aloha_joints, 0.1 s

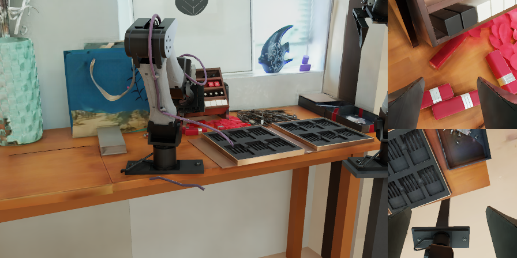R joints -12 85 110 -87 -6 -9, 273 -354 304, 48 0 -87, -2 -100 -1, 87. L joints -14 62 13 26 1 -7, 303 228 76, 89 -23 -38, -20 -97 12, 60. Camera -1015 268 444, 95 -3 -31, -4 -100 0
[-0.247, 1.075, 0.228, 0.456, 0.012, -0.123, 0.69, -0.205, 1.476, 1.922, -1.517, -0.097, -0.159, 1.00]

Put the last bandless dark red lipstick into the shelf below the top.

[-0.155, 1.135, 0.113, 0.664, 0.179, -0.023, 0.69, -0.205, 1.476, 1.922, -1.517, -0.097, -0.159, 1.00]
